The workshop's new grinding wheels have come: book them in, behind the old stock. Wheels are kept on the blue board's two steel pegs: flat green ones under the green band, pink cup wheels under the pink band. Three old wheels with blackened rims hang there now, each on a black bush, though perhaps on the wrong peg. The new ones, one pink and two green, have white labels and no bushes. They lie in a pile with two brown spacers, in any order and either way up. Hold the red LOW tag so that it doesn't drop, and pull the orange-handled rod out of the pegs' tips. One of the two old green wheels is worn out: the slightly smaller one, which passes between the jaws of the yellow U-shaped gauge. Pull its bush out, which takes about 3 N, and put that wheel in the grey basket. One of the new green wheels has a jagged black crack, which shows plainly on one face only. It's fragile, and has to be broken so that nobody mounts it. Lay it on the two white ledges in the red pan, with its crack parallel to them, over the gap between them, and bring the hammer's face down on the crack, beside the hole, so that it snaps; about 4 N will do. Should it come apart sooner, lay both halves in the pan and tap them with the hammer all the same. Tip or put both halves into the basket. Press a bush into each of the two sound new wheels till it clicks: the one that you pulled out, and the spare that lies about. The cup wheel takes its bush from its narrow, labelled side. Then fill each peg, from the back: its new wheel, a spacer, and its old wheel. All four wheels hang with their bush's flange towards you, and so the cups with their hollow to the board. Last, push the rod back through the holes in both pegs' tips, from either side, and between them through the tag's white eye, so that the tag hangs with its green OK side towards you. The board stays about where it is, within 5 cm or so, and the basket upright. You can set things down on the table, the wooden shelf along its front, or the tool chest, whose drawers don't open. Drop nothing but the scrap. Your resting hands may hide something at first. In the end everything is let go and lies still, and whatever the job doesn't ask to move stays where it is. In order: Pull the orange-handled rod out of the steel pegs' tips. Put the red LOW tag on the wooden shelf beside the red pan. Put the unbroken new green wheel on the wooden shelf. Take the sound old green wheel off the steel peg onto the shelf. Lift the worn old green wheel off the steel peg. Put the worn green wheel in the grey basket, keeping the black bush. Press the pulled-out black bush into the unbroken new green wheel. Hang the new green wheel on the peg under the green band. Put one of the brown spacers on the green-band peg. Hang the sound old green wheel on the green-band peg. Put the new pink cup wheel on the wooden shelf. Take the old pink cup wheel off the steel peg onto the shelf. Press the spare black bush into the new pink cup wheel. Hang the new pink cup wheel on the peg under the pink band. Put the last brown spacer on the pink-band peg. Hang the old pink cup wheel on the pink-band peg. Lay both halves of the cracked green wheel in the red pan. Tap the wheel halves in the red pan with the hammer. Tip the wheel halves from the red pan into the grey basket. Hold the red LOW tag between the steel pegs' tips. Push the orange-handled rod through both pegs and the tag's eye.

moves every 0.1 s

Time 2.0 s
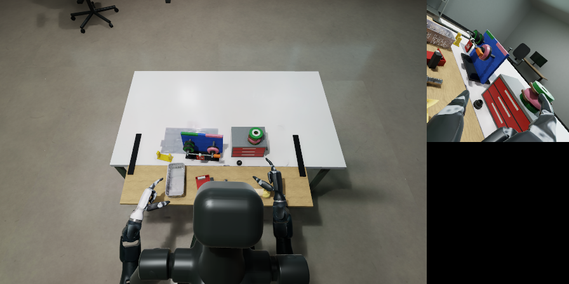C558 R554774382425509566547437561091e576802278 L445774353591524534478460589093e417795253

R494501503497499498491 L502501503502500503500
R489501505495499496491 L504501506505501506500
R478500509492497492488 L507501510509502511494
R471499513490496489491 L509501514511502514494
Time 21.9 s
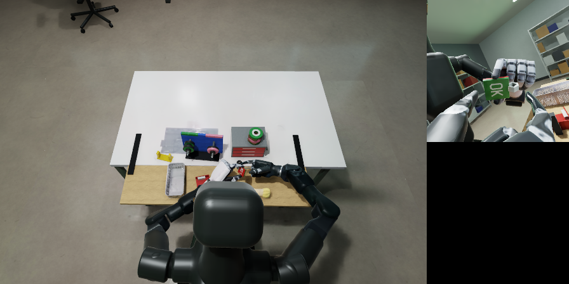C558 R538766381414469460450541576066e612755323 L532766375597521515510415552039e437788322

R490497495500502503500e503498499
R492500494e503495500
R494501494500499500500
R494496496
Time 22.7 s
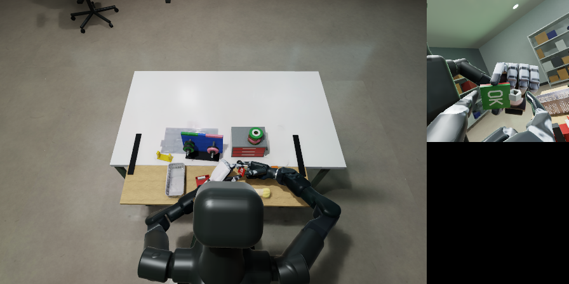C558 R532764378414465462450540577066e613754323 L532766375597521515510415552039e437788322

R497499497501500500460
R499497499501500500460
R500499499500500500460
R500499499500500500460
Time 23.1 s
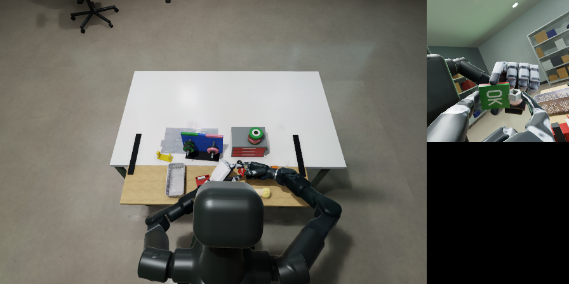C558 R532764378414466462450540577056e613753323 L532766375597521515510415552039e437788322

R499499499500500500460
hold
hold
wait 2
L500500501500499500523
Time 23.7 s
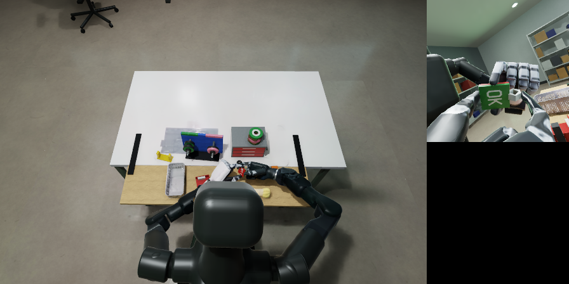C558 R532764378414466463451540577056e614753323 L532766375597521515510415552039e437788322

L500500501500500500523
L500501500500500501517
L501500499500500500505
hold
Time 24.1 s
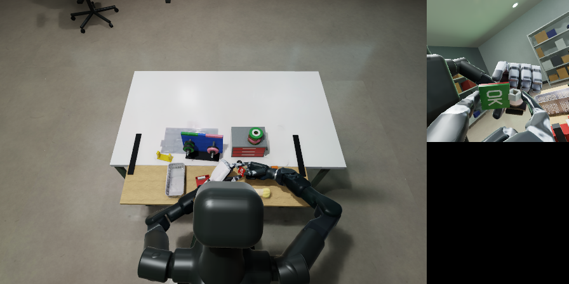C558 R532764378414466462450540577056e614753323 L532766375596521515510415552049e437788322

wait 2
L494498498
L488497497
L486497497
L489499500
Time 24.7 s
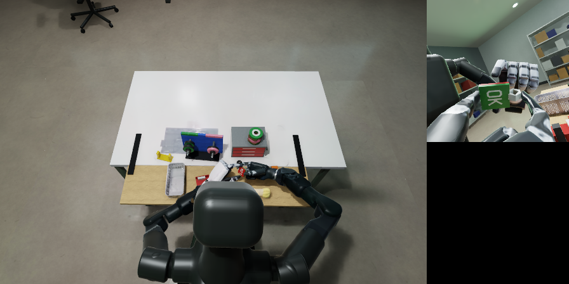C558 R532764378414466462450540577056e614753323 L530765374597520515510415552049e435788321

L492499499
L493499499
L491499499e489494502
L491499499e488493503
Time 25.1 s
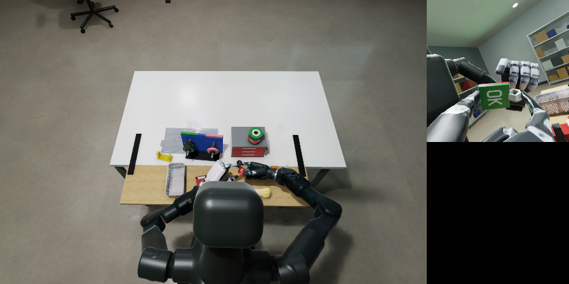C558 R532764378414466462450540577056e614753323 L526765374597520515509416553049e431788320

L492499498
L493496499
L496497500
L498498501
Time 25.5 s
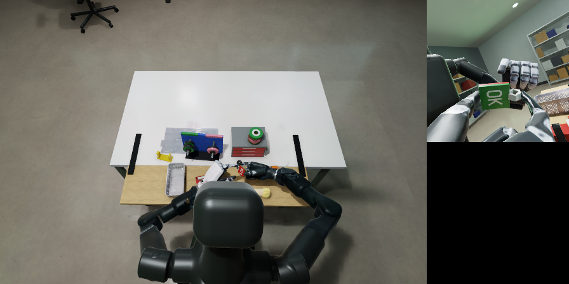C558 R532764378414466462450540577056e614753323 L525765374597521515510416553049e428787320

hold
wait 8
R498503499503499498490 L490501499498499503500
R496506498506497496490 L480502497495499505500
R494507497510496494490 L469503496493498507500
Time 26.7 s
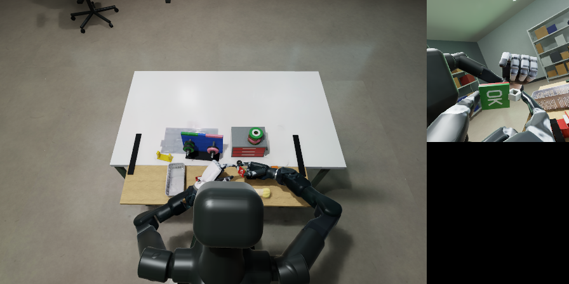C558 R532765377413470460451538578056e614753323 L522764373596524515512417555049e425785320

R492507496512496494490 L462505496491497509500
R491506496511496494490 L463505495492497509500
R491507496510496494490 L462504495492497509500
R491508496511496493490 L462505494491497509500
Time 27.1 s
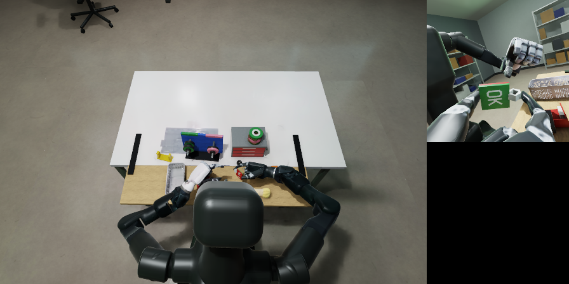C558 R529769376413485452450531581056e612752325 L508765372592536514519426565049e410779316

R491508496511496493490 L462504495491497509500
R491507497511496494490 L463504495491497509500
R491507497511496494490 L462504495491497509500e470480480
R491507497511497494490 L463504496492497509500e473481480
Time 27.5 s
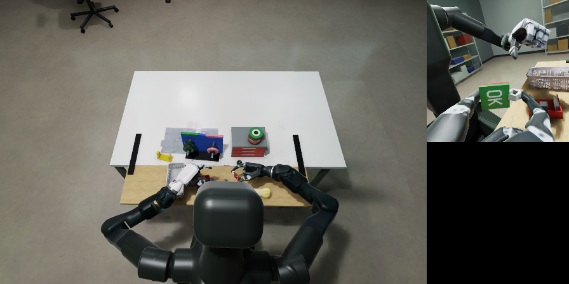C558 R526773374416504447449523583056e611751328 L492766371586550511526439575049e396770310

R491507497511497493490 L462505496492497509500
R490508496511496493490 L461505495491497509500
R491507496511496494490 L462505496491497509500
R490506496511496494490 L462505496491497510500
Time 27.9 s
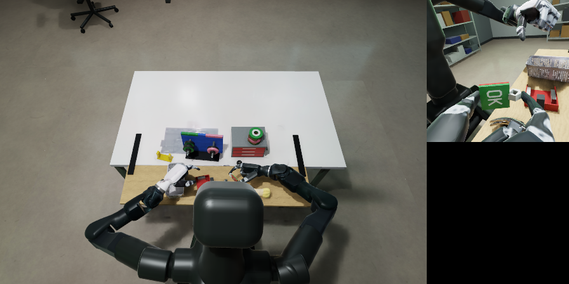C558 R523777372419521445447516583056e610749329 L478768370579561507530452583049e386759304

R490507495511496493490 L461505496491497510500
R491506496511496493490 L462504496492497509500
R491506495511495494490 L461504496492497509500
R491507496512495494490 L461504496491497510500
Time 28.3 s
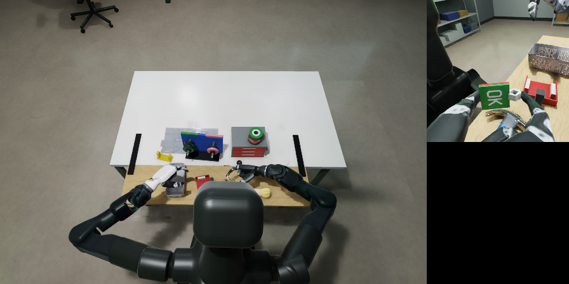C558 R520781370426538445444510582056e609747331 L464769368571571501532466589049e379747298

R490507496511496494490 L461504497491496510500
R490506495511496494490 L461504497491496510500
R490507495511496493490e496500503 L461504497491497510500
R491506495510496493490e496501503 L462503497492497509500
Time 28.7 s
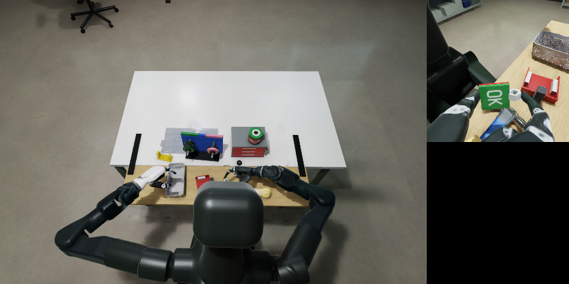C558 R517785369434553448440503580056e607746332 L449771367561579494532483593049e374734294

R490506495510496494490 L462502498492497509500
R490508495511496494490 L461502497491497509500
R490508495511496494490 L463502498492497509500
R489509494513495492490 L467501498493497508500
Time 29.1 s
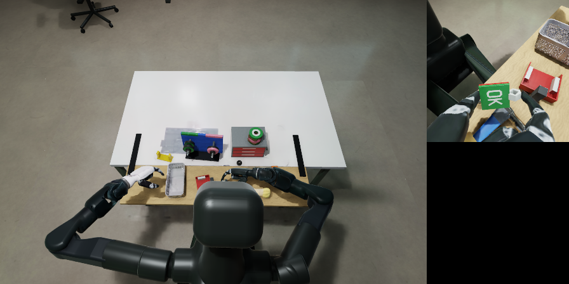C558 R514788367441565453437498577056e606746333 L437771366553584488530495595049e373726290

R487511493515494491490 L472501498494498506500
R486510492516494490490 L483501499496499504500
R485510491516494490490 L493501501
R485510491516493491490
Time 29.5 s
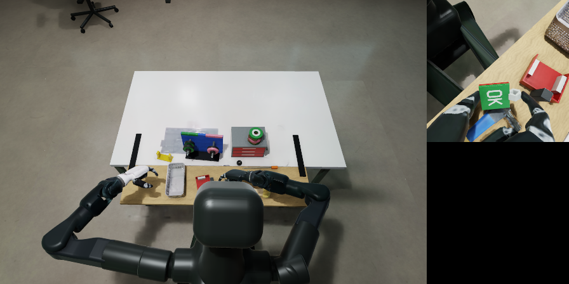C558 R510795365455582465431493572056e603744336 L430771366548586484529502596049e372722289

R485511491516493491490
R485511491515493490490
R484510491515493490490
R483510491516493490490
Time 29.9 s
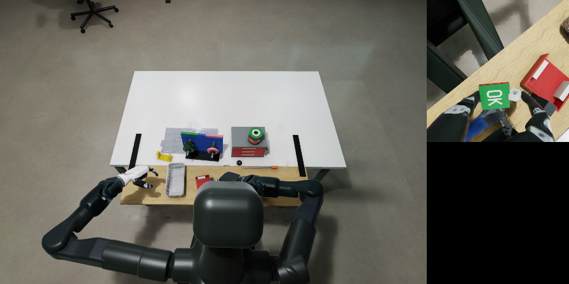C558 R506801363474595484423489563056e596742340 L430771366548586484529502596049e372722290

R483510491515493492490
R487506491509494495490
R490504494508497495490e433416531
R492504497510498495490e417404532
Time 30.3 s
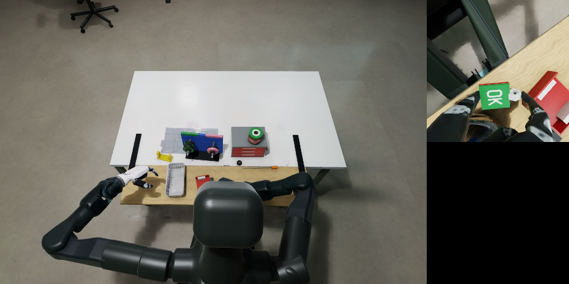C558 R502808357478597489420489559056e585734346 L430772366548586483529502596049e372722290

R497497509516496490490
R493490513518494491490
R488491505512493495490e447465502
R488497498508494496490
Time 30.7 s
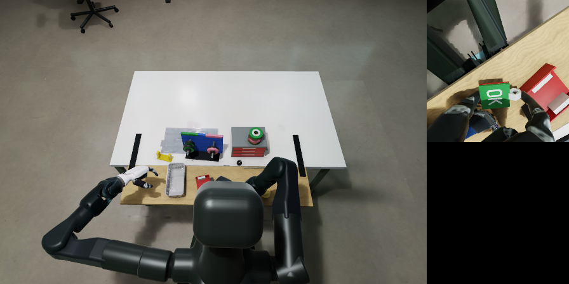C558 R501807361487599504417487555056e564715352 L430772366548586483529502596049e372722290

R492503496507496495490
R493503495505496495490
R493500496503496497490
R496499499
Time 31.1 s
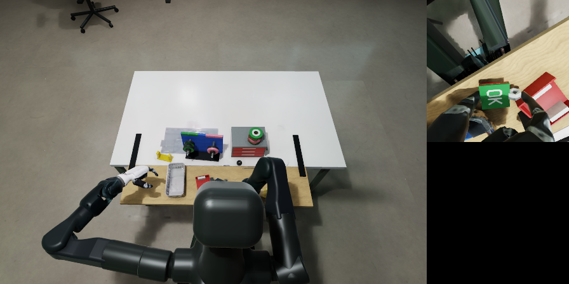C558 R499808359492599509415488551056e553712351 L430772366548586483529503596049e372722290

hold
hold
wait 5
R499503500
R499506499
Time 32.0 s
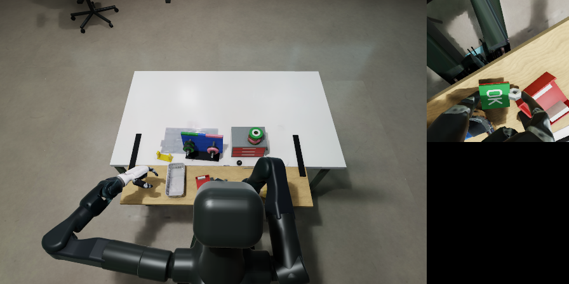C558 R499808359492599510414488551056e552712351 L430772366548586483529503596050e372722290

R499508498
R499509498e488504499
R499510497e488505498
R498509496
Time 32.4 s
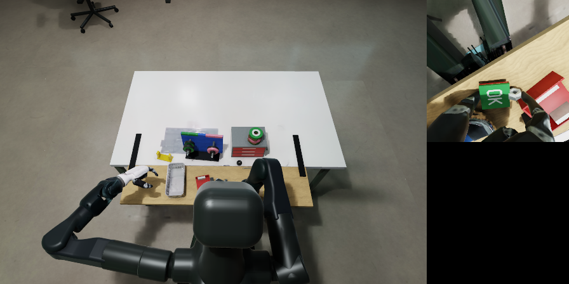C558 R500811360493599511415489551056e549713351 L430772366548586483529503596050e372722290

R497505497500499500519
R498503497499499500519
R499502498499499500515
R499501498499500500505
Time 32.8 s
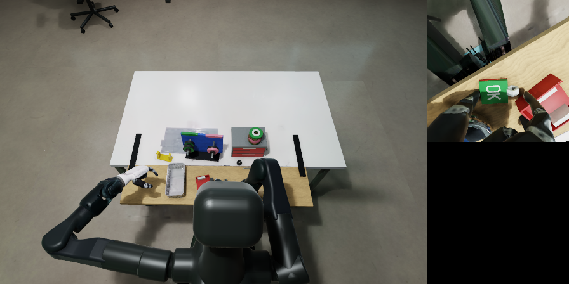C558 R499812360493599511415488551062e548714351 L430772366548586483529503596050e372722290

R499501498
R499501498
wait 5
R500496499
R500492500
R502482503
R503473506501501500500
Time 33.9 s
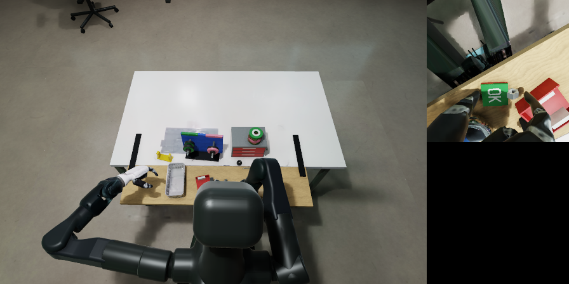C558 R498809358493599509414489550062e548711351 L430772366548586483529503596050e372722290

R509464516502504499500
R514459524502507497500
R521457535503510497507e510453490
R524457541503511497507e513455489
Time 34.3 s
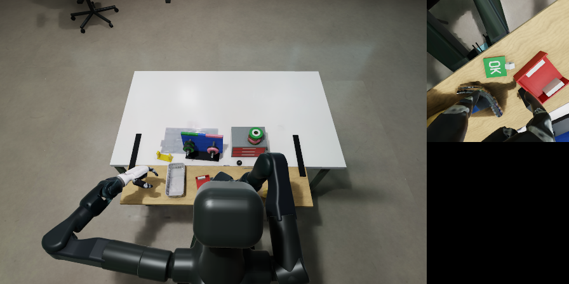C558 R503798364496600508418492557064e551699349 L430772366548586483529503596050e372722290

R525465541504510496507
R522471539504509497505
R521476535503509497500
R522478534502509497506
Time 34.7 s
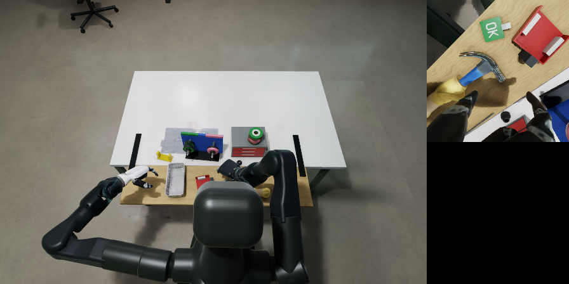C558 R512789376503600509425496566067e555689346 L430772366548586483529503596050e372722290

R522478533502508498506e522489496
R522478534502508498505e523492497
R514485523502506499500
R515486522502506499506
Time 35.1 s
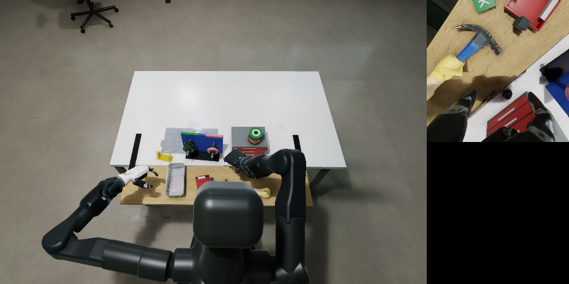C558 R520782387507599510432498574071e562686345 L430772366548586483529503596050e372722290

R517484524501507498505
R520481531502508497500
R514485522502505498500e515499499
R514485522502506499506e517501500
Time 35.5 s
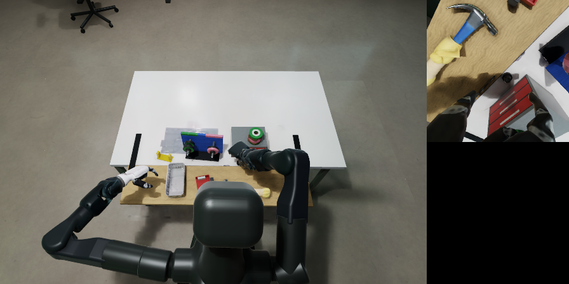C558 R525777396512599509438500578074e564684344 L430772366548586483529503596050e372722290

R518485525501508499506
R525484531501509497500
R515488521502505499500
R514488520502505499505e510503501
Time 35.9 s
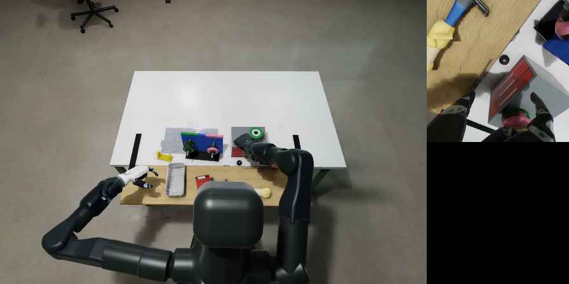C558 R532772404516598509445502583077e567684343 L430772366548586483529503596050e372722290

R518486523501507498505e510505501
R522483531501509498500
R516489521501506498500
R514490520502505498500
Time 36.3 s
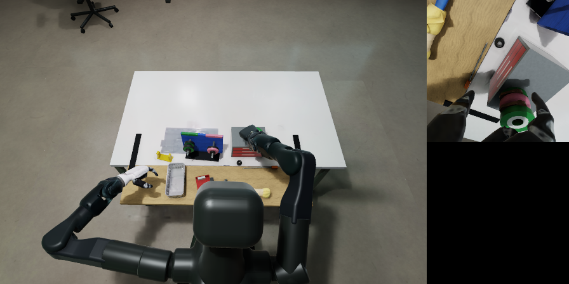C558 R539767413519598508453502588079e569686344 L430772366548586483529503596050e372722290

R518490523500506497500
R522487529501508497500e505513505
R513492520502505499500e507512504
R512498516501505500500
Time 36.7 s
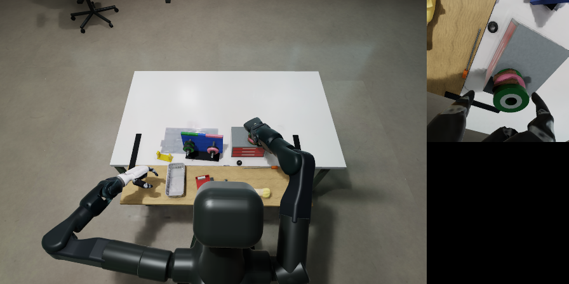C558 R544763421522597507459503591079e570689345 L430772366548586483529503596050e372722290

R515501516499505498500
R515499518501505498500
R512499516501504498500
R508501511500503498500
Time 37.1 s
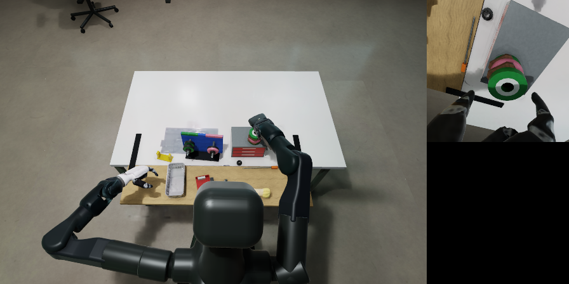C558 R550762427524597506465503594079e569693347 L430772366548586483529503596050e372722290

R505502507e502511504
R504502506e503510503
R505503506500502501500
R508503507
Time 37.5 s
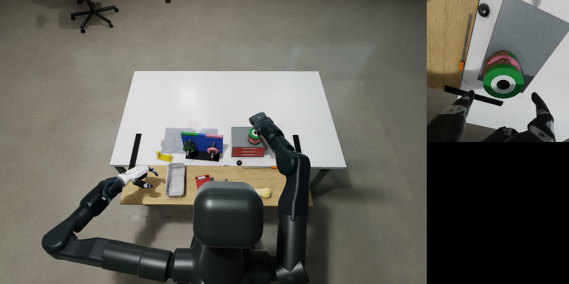C558 R552762429525597505467504594079e569696348 L430772366548586483529503596050e372722290

R506502506500502499500
R506502506
R503502504
R502502502
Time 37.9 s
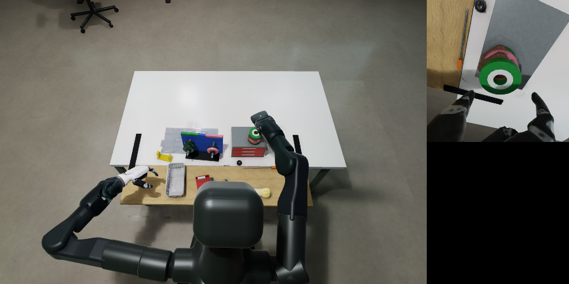C558 R553763431526597505468504595079e568698349 L430772366548586483529503596050e372722290

R502502500
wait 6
R500502500500501500500
R499505501
R498510500500501500496
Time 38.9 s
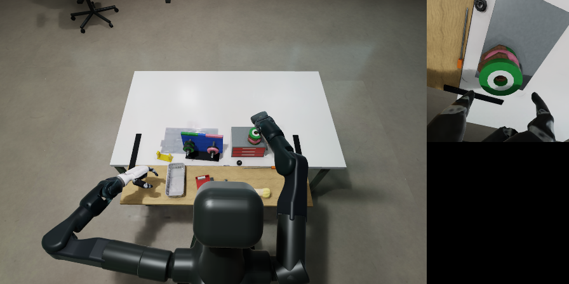C558 R554764431526596505469504595079e568699349 L430772366548586483529503596050e372722290

R498513500
R498512500
R498510499
R499509499
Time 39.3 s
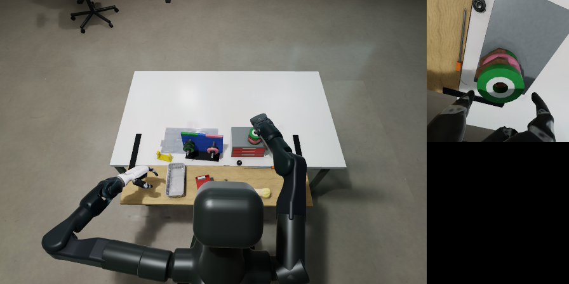C558 R553768431527596504469504595079e568701350 L430772366548586483529503596050e372722290

R499508500
R499507500
R498506500500500499500
R499505500
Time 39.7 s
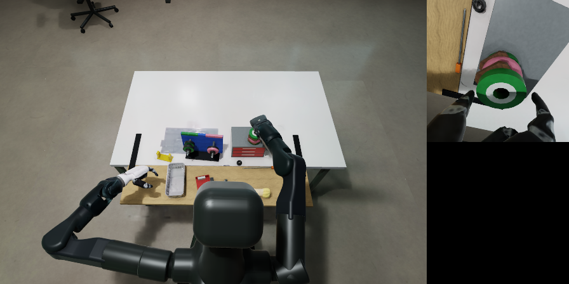C558 R553770431527596504469505595079e568703350 L430772366548586483529503596050e372722290

R498503500500499500494
R499501501500499500494
R500500501500500500494
hold
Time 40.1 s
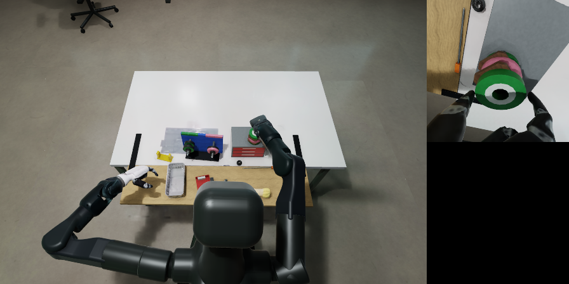C558 R553771431528596504469505595072e567703350 L430772366548586483529503596050e372722290

hold
hold
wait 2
R499500500500500500494
R499500500500500500494
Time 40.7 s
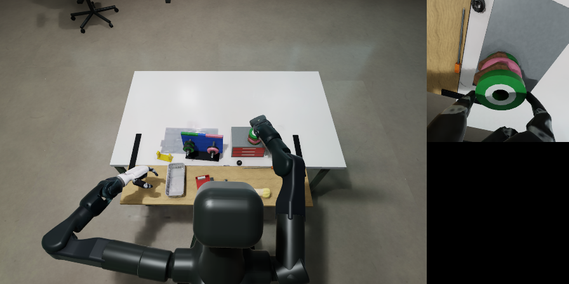C558 R553771431528596504469505595068e567703350 L430772366548586483529503596050e372722290

R500500500500500500488
R500500500500500500494
R500500500500500500494
R500500500500500500494
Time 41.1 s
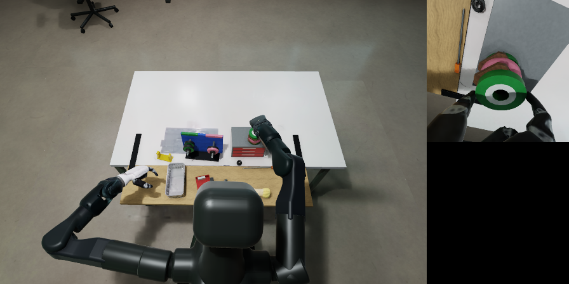C558 R553771431528596504469505595068e567703350 L430772366548586483529503596050e372722290

R500500500500500500504
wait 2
R500495500
R500490500
R500482498499500502500
R499474497499500503500
R499470493497499508500
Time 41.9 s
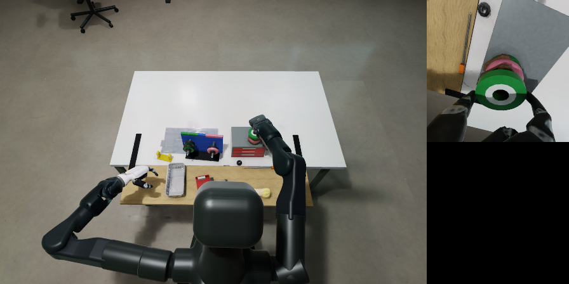C558 R551767429525597501467508594068e568700349 L430772366548586483529503596050e372722290

R502470490495499512500
R505476487494500515500
R506481484493500516500
R507488480492500517500
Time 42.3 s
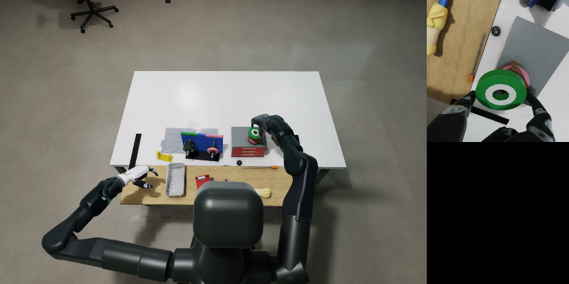C558 R550760423505600492464509593068e576696347 L430772366548586483529503596050e372722290

R507492479491500517500e536502492
R507497478491500517500e537507492
R507501478491500518500
R510506475490500518500
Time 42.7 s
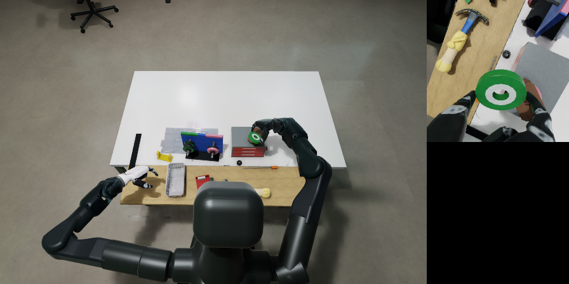C558 R549757414481596481460510591068e588697344 L430772366548586483529503596050e372722290

R509505476490499517500
R508504476490499517500
R507505477490500517500
R507506476490500517500
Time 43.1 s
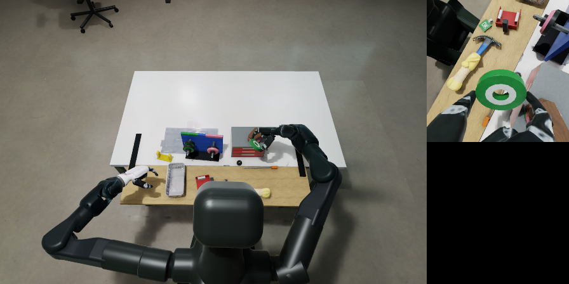C558 R549758405459586469455511589068e598703340 L430772366548586483529503596050e372722290

R507506476490500517500e530526489
R507506475490499517500e529529489
R507508475490500517500
R509512475489500517500
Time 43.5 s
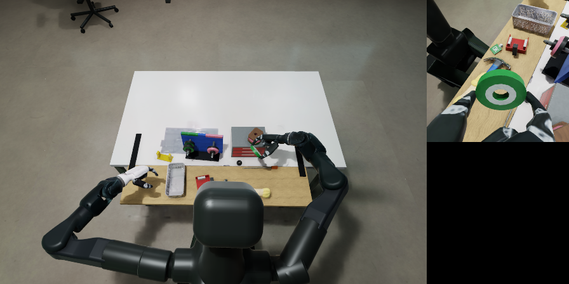C558 R549758397443572460451510587068e606710337 L430772366548586483529503596050e372722290

R507510476490499517500
R506514479490499516500
R505516482491500514500e514539490
R504514487493500510500e511536491
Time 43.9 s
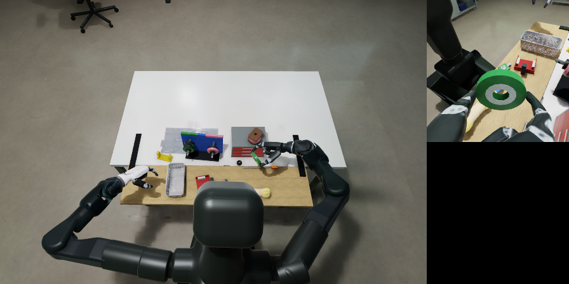C558 R549760388430551450446508584068e612722334 L430772366548586483529503596050e372722290

R504514489493501509500
R504515490494500507500
R502510492495500507500
R501507494497500507500e502523495
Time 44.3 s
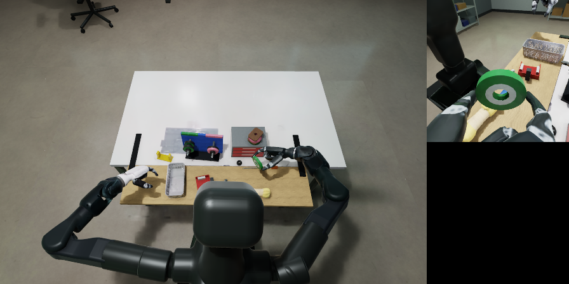C558 R552764385425542448446509584068e614729332 L430772366548586483529503596050e372722290

R501505495497500505500e502523494
R500508494496500505500
R501510493496500506500
R501506495497499504500
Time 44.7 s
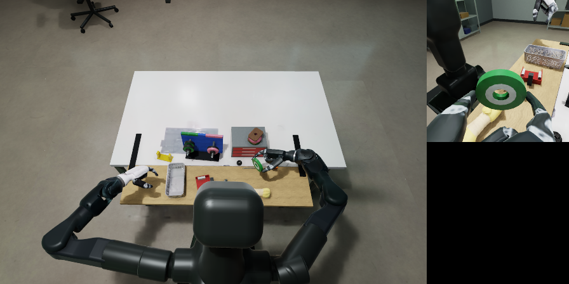C558 R552765384423535446445508583068e614736330 L430772366548586483529503596050e372722290

R500503498
Re500506498
R499497500e501505498
R500498500
